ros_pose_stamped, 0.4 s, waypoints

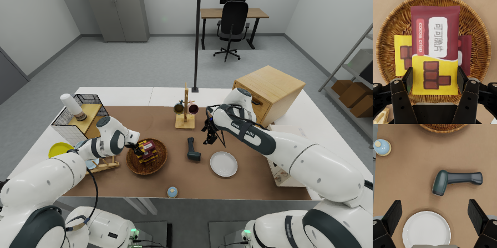R 416 -72 267, -2 41 -91, 100 3 -1, 87. L 418 322 132, 15 -22 -96, -84 -54 0, 66. Camera -81 17 964, 65 1 -76, 1 -100 -1
right_pose: {position: {x: 0.4164, y: -0.0721, z: 0.2672}, orientation: {x: -0.681, y: -0.701, z: -0.145, w: 0.155}}
right_gripper: {position: 0.0870}
left_pose: {position: {x: 0.4177, y: 0.3218, z: 0.1318}, orientation: {x: 0.869, y: -0.477, z: 0.119, w: 0.063}}
left_gripper: {position: 0.0659}

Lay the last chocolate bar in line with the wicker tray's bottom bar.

right_pose: {position: {x: 0.4158, y: -0.0728, z: 0.2682}, orientation: {x: -0.680, y: -0.702, z: -0.144, w: 0.156}}
right_gripper: {position: 0.0876}
left_pose: {position: {x: 0.4171, y: 0.3247, z: 0.1285}, orientation: {x: 0.866, y: -0.481, z: 0.121, w: 0.059}}
left_gripper: {position: 0.0260}
